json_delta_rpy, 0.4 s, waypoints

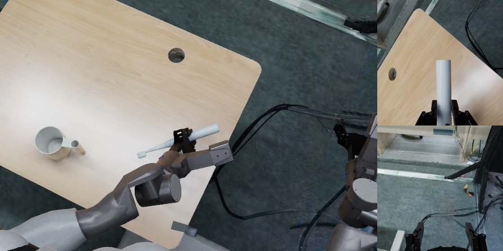R 579 -229 157, 81 13 -57, 14 -99 -2, 70. L 400 136 83, 67 2 -74, -57 -62 -53, 24. Camera 108 -1 1227, 27 13 -95, 44 -90 0

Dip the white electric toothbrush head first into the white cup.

{"left": {"position": {"x": -86.7, "y": -6.5, "z": -19.3}, "rotation": {"roll": -10.4, "pitch": 17.9, "yaw": -22.2}, "grip": 0.00}}
